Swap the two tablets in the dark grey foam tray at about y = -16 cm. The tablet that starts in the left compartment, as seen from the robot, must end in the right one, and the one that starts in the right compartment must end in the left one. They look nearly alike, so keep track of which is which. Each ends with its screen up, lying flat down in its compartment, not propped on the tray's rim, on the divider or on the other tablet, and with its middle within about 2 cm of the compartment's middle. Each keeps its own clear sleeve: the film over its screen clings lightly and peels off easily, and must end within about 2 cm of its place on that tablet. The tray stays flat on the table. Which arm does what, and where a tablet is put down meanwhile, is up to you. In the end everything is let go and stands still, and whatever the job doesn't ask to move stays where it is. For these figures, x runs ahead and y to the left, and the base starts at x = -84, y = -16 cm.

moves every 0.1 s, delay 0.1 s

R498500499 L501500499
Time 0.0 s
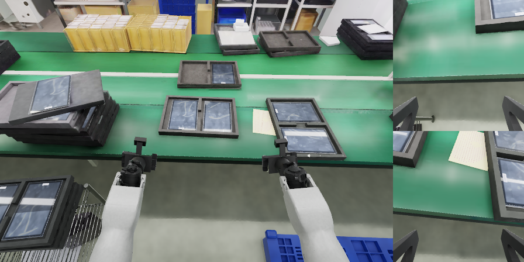C551 R590685367506561579599485504089e587654215 L446684367490561579598518499089e455654215 E500551

R496502497499500500500 L503500496499500499500
R487503490495500502460 L507501490495501497460
R478503485493499504460 L509503483492501496460
R466503476490499506470 L514502475489501494471
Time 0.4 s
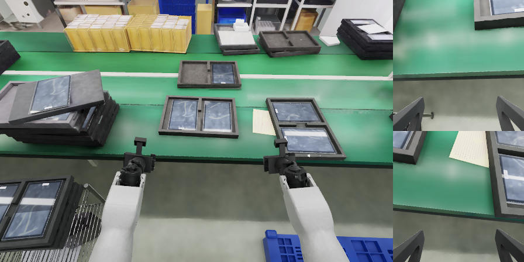C551 R589685366506564577599486504066e586654215 L446684365491564576599516498066e454654215 E500551

R456506469486498507490 L516505468486501493491
R450507464484498508500 L518506463484501492500
R448505464484499509500 L521505463484502491500
R452502463483499508500e603474516 L518503459481503492500e372455508
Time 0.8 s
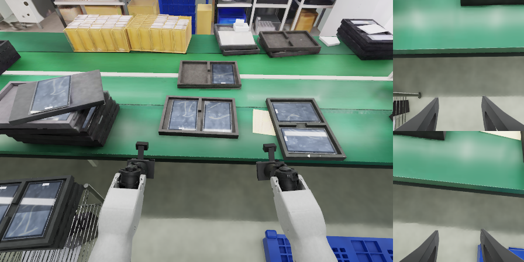C551 R569684350497576565600498507044e578651207 L450684351500575566600504495045e447650208 E500551

R454504455478498508500e615474526 L512505451477502492500e366450516
R453505446474499507500e608473534 L517507441472503490500e367444522
R437509434469497510500e588475535 L524511429467504488500e376441524
R424514422464496512500e567479532 L525514419463504487500e385439524
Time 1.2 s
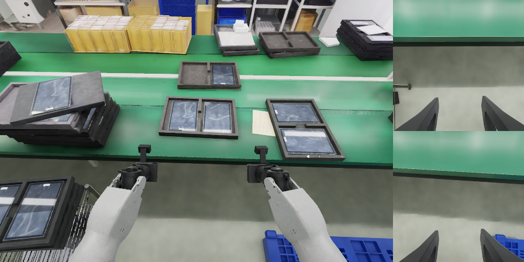C551 R559685346491580559600507506044e592649210 L454685346506580559600497494045e427645208 E500551

R420516414461496512500e540476523 L525516411460504486500e400433522
R419516411460495512500e520472515 L523515407458505487500e414427520
R417515412462493515500e523462520 L522515406458505487500e429425519
R441515429468496509500e590427584 L514514423466504490500e441437519
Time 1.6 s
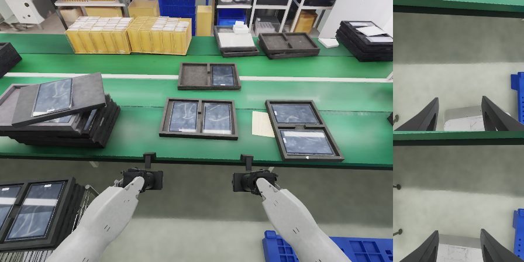C551 R540691332479590538598521504044e600649215 L463691335519590540598483492045e408639215 E500551

R461511453478497504500e587436587 L505513443475502494500e452452518
R475514459479499501500e580441592 L502513454479501495500e466468514
R477518456476501501500e563447587 L503509464483501495500e479480510
R473522453475501502500e544456574 L509505476489502496500
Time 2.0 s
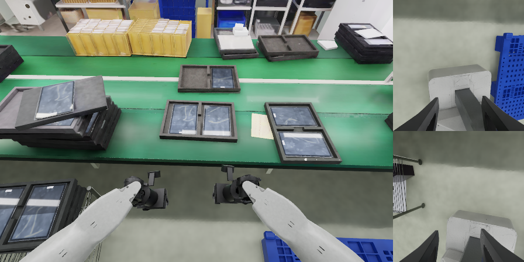C551 R524692320468592522595532507044e612641227 L468697314530595510596471497045e396627218 E500551

R471525452476501502500e527466562 L515505482492502496500
R477522463481502500500e516472551 L517505487495501497500e495492512
R485518476487502499500e509478541 L516505491497501498500e492489516
R494510493494502498500e506482531 L506500498
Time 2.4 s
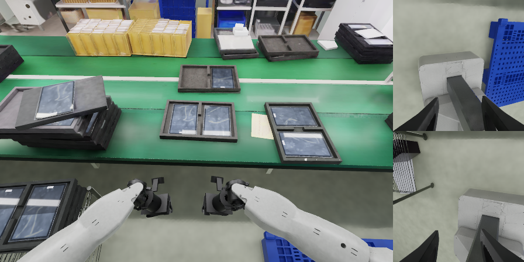C551 R513698307463593503593537501044e619634241 L475701306535594500594465500045e394625221 E500551

R501502506 L497495508
R503498509 L500497502e493490510
R502500502 L503499496e493490508
R502501498e502496503 L500498495
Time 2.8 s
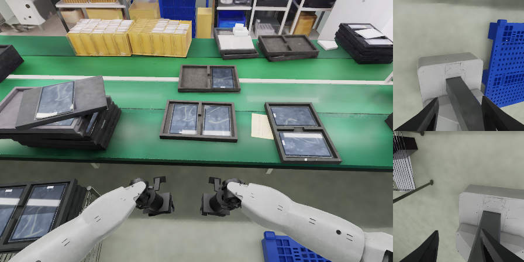C551 R512699308465594501594535499044e620630249 L475701308534594501594466499045e392623225 E500551

R501502497 L498495502
R502502498 L501497498
R501499501 L503498497
R500498501 L502499497
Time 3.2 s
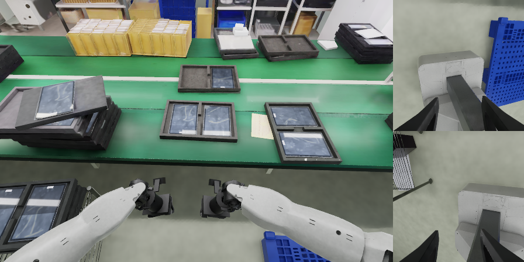C551 R512700306465594500594535499044e621630249 L474701308534594500594466499045e391621226 E500551

L501498498
L501498499
R500498500 L501498500
L501498500
hold
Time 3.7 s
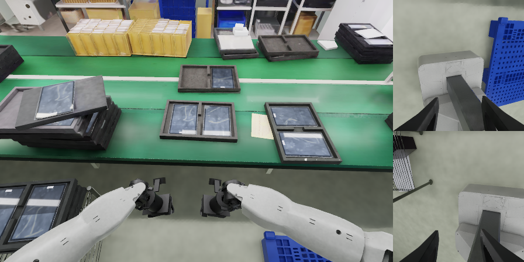C551 R512700307465594501594535499044e621630249 L474701308534594500594466499045e391621226 E500551

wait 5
R500498500
hold
L500498500
R500498500
R500498500 L499498500
R500498500
R500498500
R500498500 L500498500
L500498500 B505501500
L500498500 B510501500
R500498500 L500498500 B515502500
R500498501 B518503499
R500498501 L501498500 B519503499
R500498501 L500498500 B520504500
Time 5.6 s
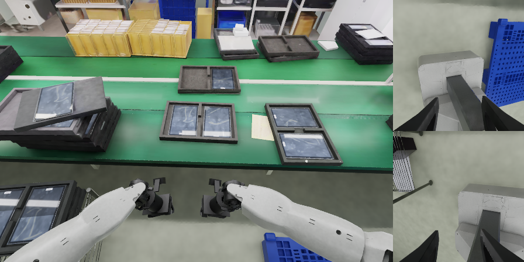C551 R511703309465594500594535499044e620632252 L473703311534594500594466500045e390624228 E500551

R500498500 L500498500 B520504500
B520504499
R500498500 L501498500 B520504499
L500498500 B519504499
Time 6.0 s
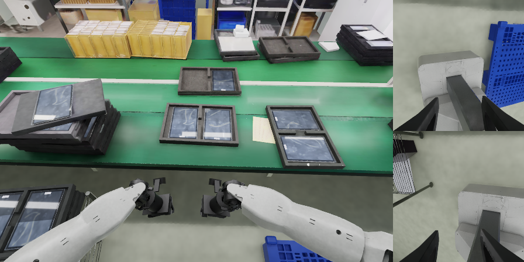C551 R512699308465594500594535500044e621629251 L474700308534594501594466501045e392620225 E500551

R500498500 B519504499
L500498500 B519504499
L500498500 B520504499
R500498500 B520504499
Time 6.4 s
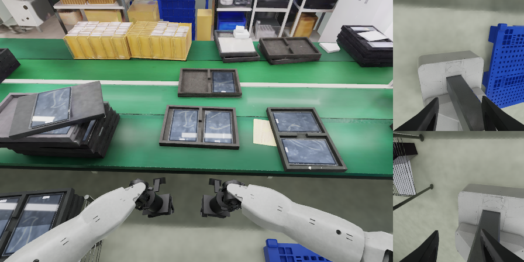C551 R511700310465594500594535499044e619630252 L473701311534594500594466500045e390621228 E500551

R500498500 L500498500 B520504500
L501498500 B520504500
R500498500 L500498500 B520504499
R500498500 L500498500 B520504499
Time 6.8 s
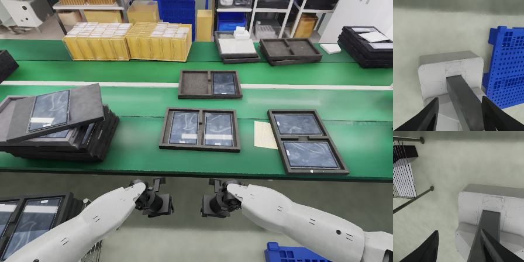C550 R510704311465594500594535500044e619634255 L472704312534594501594466500045e390625229 E500551

B520503499
B519503499
R500498500 L500498500 B519503499
L500498500 B519504499
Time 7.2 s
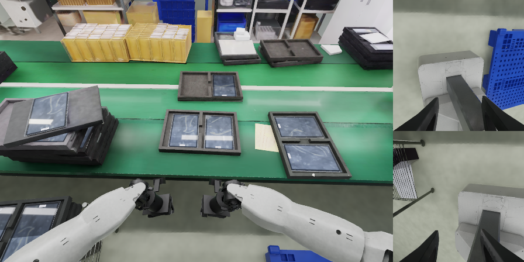C551 R510703309465594501594535499044e619633251 L473704310534594500594466499045e389624228 E500551

L500498500 B520504499
B520504499
B520504499
L500498500 B520504499
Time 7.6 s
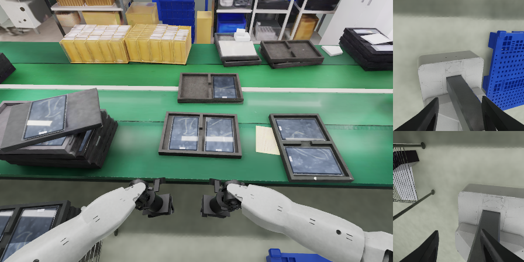C551 R515703308465594500594535499044e624633251 L478704309534594500594466500045e395625226 E500551

R500498500 B520504499
L500498500 B520504500
B519504500
B519504499
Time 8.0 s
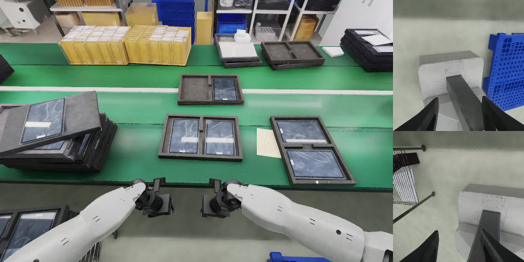C552 R512701309465594500594535499044e621631252 L474702310534594500594466500045e391622228 E500551

B519504499
B520504499
L500498500 B520504499
B520504499
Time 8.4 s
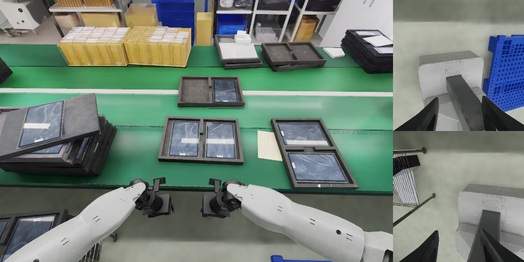C551 R508701310465594501594535498044e616631251 L471702311534594500594466499045e387622230 E500551

R500498500 B520504499
R500498500 L500498500 B519504500
R500498500 L500498500 B519504499
L500498500 B519504499
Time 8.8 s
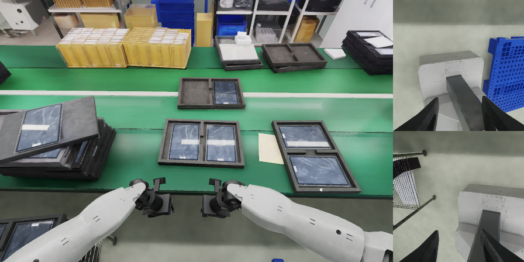C551 R510701309465594500594535499044e619631252 L472702310534594500594466500045e390623227 E500551

L500498500 B520504499
R500498500 L500498500 B520503499
R500498500 L500498500 B520503499
B520504499
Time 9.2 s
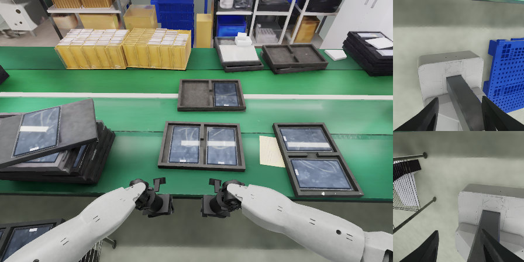C551 R509702310465594500594535499044e617632252 L471703311534594500594466499045e388624229 E500551

R500498500 B520504500
R499498500 B519504500
R499498500 B520504499
R499498500 B520504499
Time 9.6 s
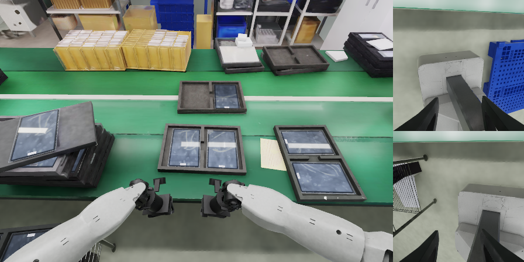C550 R516702307465594500594535500044e626632251 L478702308534594501594466501045e396623225 E500551

R499498500 B520504499
R500498500 L500498500 B520504499
B519504499
B519504499
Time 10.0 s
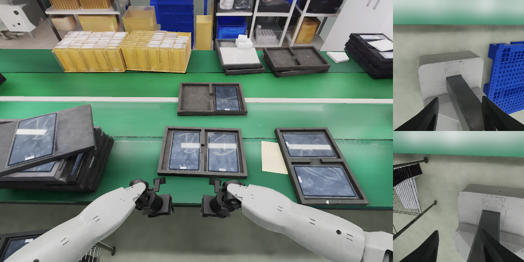C551 R508702308465594500594535499044e617632251 L470702309534594500594466500045e388623226 E500551

L500498500 B519504499
L500498500 B520504500
R500498500 B520504500
R500498500 B520504499
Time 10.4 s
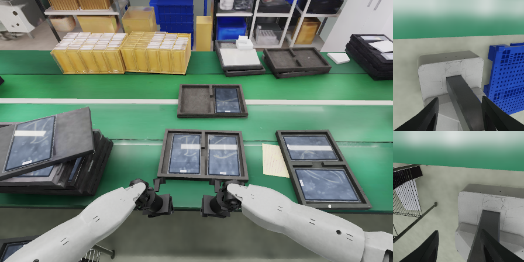C551 R511701307465594500594535499044e620631250 L474701308534594500594466500045e391622226 E500551

B520504499
R500498500 B520504499
R500498500 B519503499
R500498500 L500498500 B519503499
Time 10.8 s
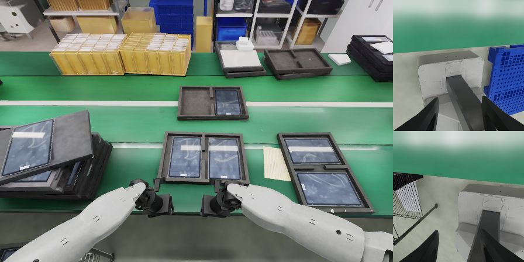C552 R511707305465594500594535499044e619636247 L473707306534594500594466500045e390628224 E500551

R500498500 L500498500 B519504499
B520504499
R500498500 B520504499
R500498500 B520504499
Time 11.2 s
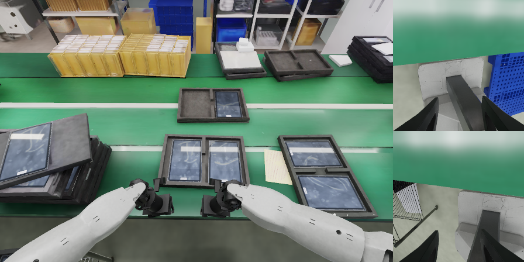C551 R509702309465594500594535499044e618632251 L472702310534594500594466500045e388623228 E500551

B520504500
R500498500 B520504500
B520504499
R500498500 B520504499
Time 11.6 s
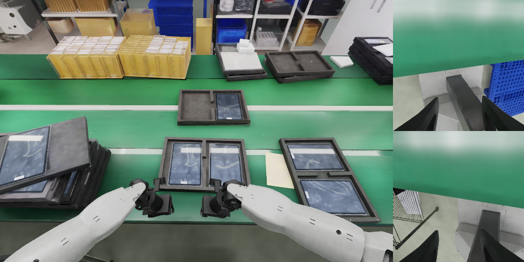C551 R512703309465594501594535498044e620632251 L474703311534594500594466499045e390624229 E500551

B519504499
L500498500 B519504499
B519504499
R499498500 L500498500 B519504499
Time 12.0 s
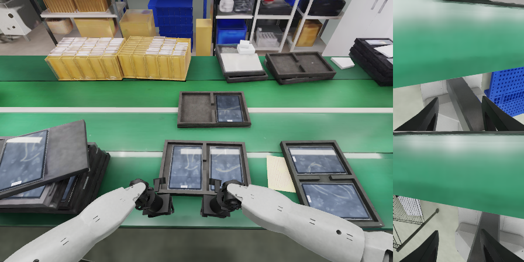C551 R506705309465594500594535499044e615635252 L469706310534594500594466500045e386627227 E500551

B520504499
R500498500 B520504499
L500498500 B520504500
B520504500
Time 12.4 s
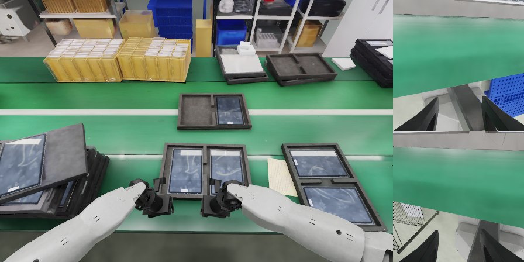C551 R511702309465594500594535499044e620632252 L473703311534594500594466500045e390623228 E500551

L500498500 B520503499
L501498500 B520503499
L500498500 B520503499
R500498500 B519504499
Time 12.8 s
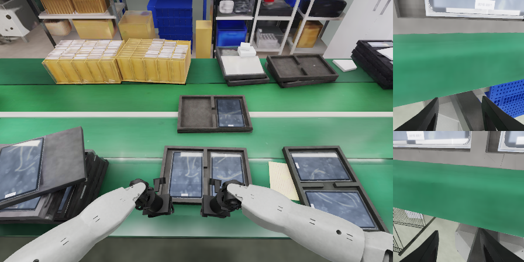C551 R512703307465594500594535500044e622633252 L475703308534594501594466501045e393624224 E500551

B519504499
R500498500 L500498500 B519504499
L500498501 B520504499
B520504500
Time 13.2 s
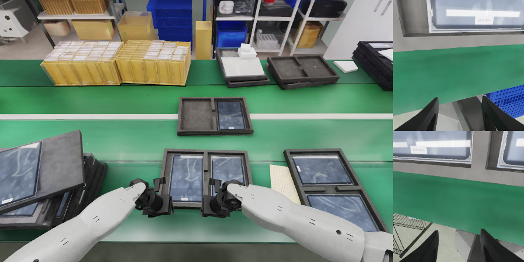C551 R510702308465594500594535499044e619632250 L472703309534594500594466500045e389623227 E500551

B520504499
B520504499
R500498500 B519504499
B519504499
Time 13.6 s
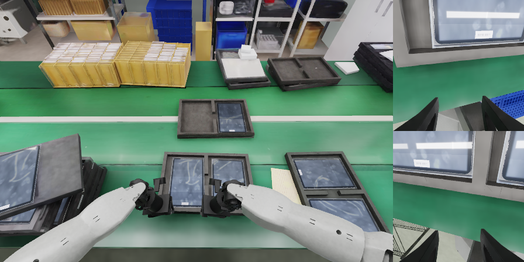C551 R511701309465594500594535499044e620631251 L473702310534594500594466499045e390622228 E500551

B519504499
R500498500 L500498500 B520504499
R500498500 B520504500
B520504500
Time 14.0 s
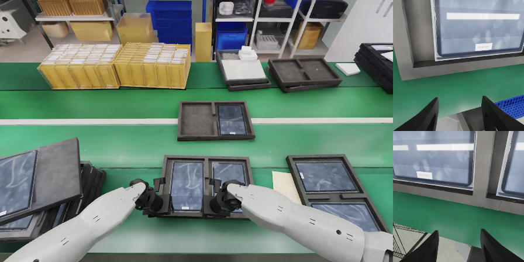C551 R510702309465594500594535499044e619632252 L472703310534594500594466500045e390624227 E500551

B520504499
R500498500 B520504499
R500498500 B520504499
R500498501 L501498500 B519504499
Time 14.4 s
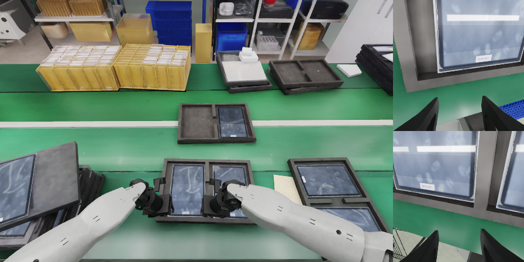C552 R510704307465594500594535499044e619634250 L473705309534594500594466500045e390625226 E500551

R500498500 L500498500 B519504499
R500498500 B519504499
B520504499
L500498500 B520504500
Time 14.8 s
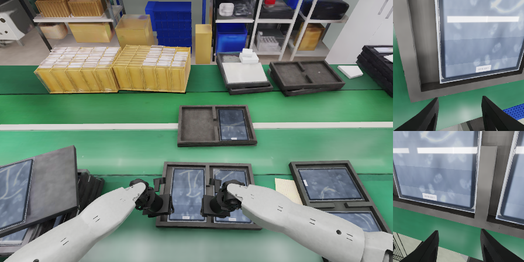C551 R509704307465594501594535499044e618634249 L471705308534594500594466499045e388625226 E500551

R500498500 B520504500
R500498500 B520504499
B519504499
B519503499
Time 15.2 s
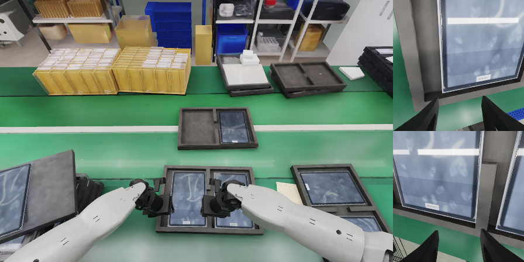C551 R511701310465594501594535499044e620631252 L473702311534594500594466499045e390622229 E500551

L500498500 B519503499
L500498500 B520503499
R500498500 L500498500 B520504499
B520504499
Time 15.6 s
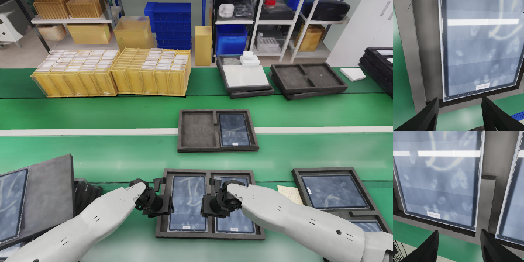C550 R512698310465594500594535499044e621628253 L475699311534594500594466500045e392619229 E500551

L501498500 B520504499
B520504500
R500498500 L500498500 B519504500
B519504499
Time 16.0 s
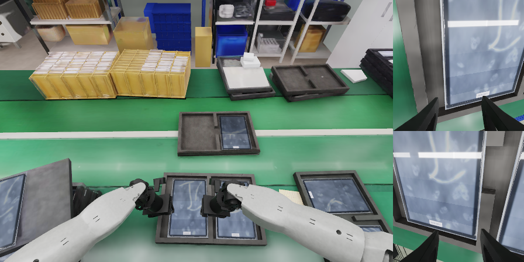C551 R504703308465594500594535499044e613633251 L466704309534594500594466500045e383624227 E500551

R499498500 B519504499
B520504499
L500498500 B520504499
L500498500 B520504499
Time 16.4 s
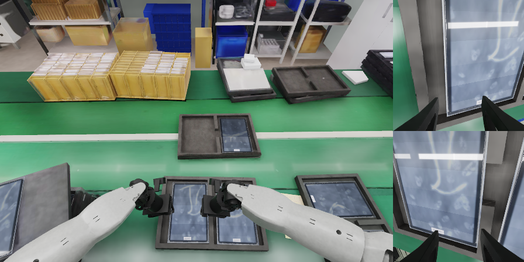C552 R511706306465594500594535499044e620635249 L473706307534594500594466500045e390627225 E500551

L500498500 B520504499
L500498500 B515503500
B510503500
B505502500
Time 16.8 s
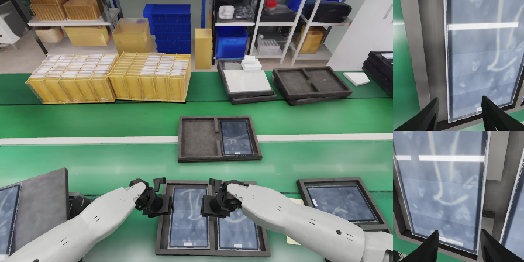C551 R508703309465594500594535499044e617632252 L471703310534594500594466500045e388624227 E500551

hold
L500498500
L500498500
E500589
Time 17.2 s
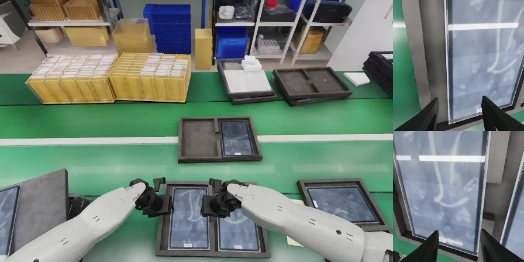C551 R508703309465594500594535499044e618632252 L471703310534594500594466500045e388624227 E500553

L500498500 E500589
E500550
E500506
L500498501
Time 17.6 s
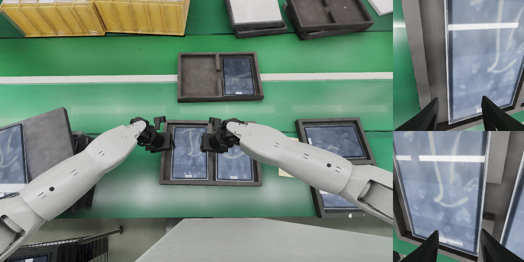C568 R510698309465594500594535500044e620628252 L473699310534594501594466500045e390620227 E500568

R501498500
R500501501 L504500500
R500503502 L507503500
R499508503 L512509500500501500500e501495515
R498512503e499493512 L515513501e502495520
R496518501e497493513 L509515506
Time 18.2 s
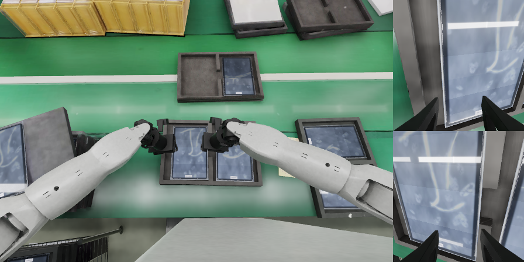C568 R511701310465594500594535499044e619628252 L477703307534594499594466500045e391620228 E500568

R498519504 L502515512
R500518509 L500520506e503497513
R499521502 L501523500e502495514
R497520498 L501520499
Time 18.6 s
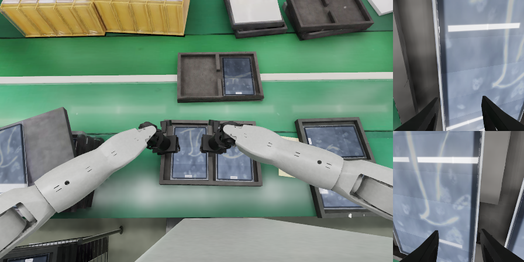C568 R511709311465594501594535499044e617628255 L478711308534594500594466499045e393620233 E500568

R496519497 L499513510
R496513497e495497506 L502509507
R496509496e498495508 L505507502e502496511
R499503499 L505503500e499494510
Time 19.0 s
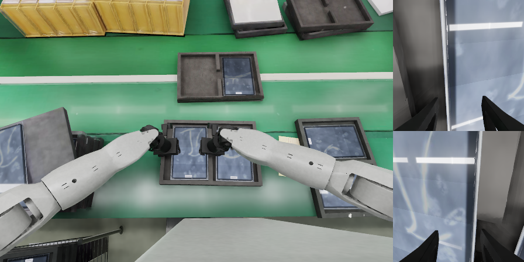C568 R510716311466594501594534499045e615629256 L477716310533594500594467499045e394620235 E500568

L503502501
R498501499 L503502501
L503502500
L503502500
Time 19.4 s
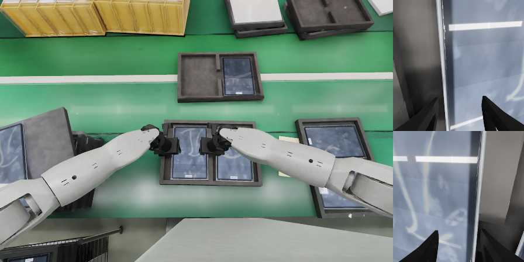C568 R510716311466594500594534500045e615628258 L477716310533594500594467499045e393619238 E500568

R498501499 L503501500
L503501500
L503502500
R498497499 L503497500
R498493499 L503493500
R493494499 L508494500
R489496499 L511497499e501496509
R486496498499500503500 L515497498500500498500e501496510
R483493496499499505500e497497505 L517494499499501495500
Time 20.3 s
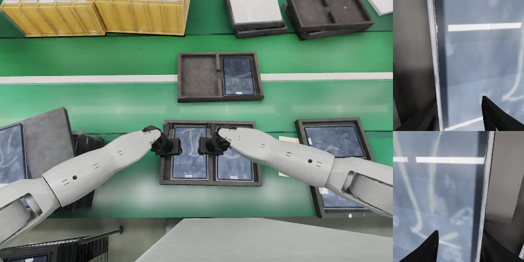C568 R508716311466594500594534500045e615628258 L479716310533594501594467499046e393619238 E500568

R478489494499499508500e498497504 L524489498498500491500
R473485494499499510500 L530486495498500489500
R467481494499499512500 L536484494498501487500
R462479493498499514500 L543481494498501485500e504499508
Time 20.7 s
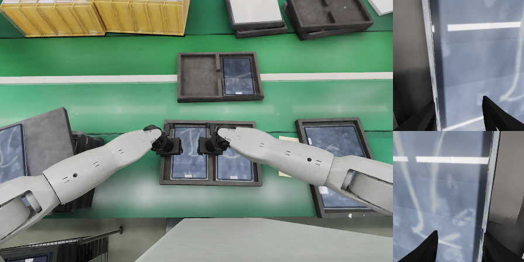C568 R508716311465594500594535500046e614628259 L480716310534594500594466499047e393618240 E500568

R462475493498499513500 L542478495498501486500e503497510
R463471494499499513500 L542474495498501486500
R463464493499499513500 L541466496498500487500
R463458493498499512500 L541461494498501487500
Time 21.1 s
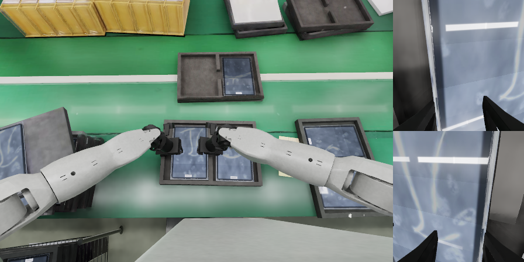C568 R508715310464593500593536500047e615627258 L480715309535594499594465500047e391616241 E500568

R463454494499499512500 L541458495498501487500
R463453495499499513500 L541457496499501487500
R463458494499499513500 L541461495499501487500e498492510
R463463493498499513500 L541466494498501487500e499493510
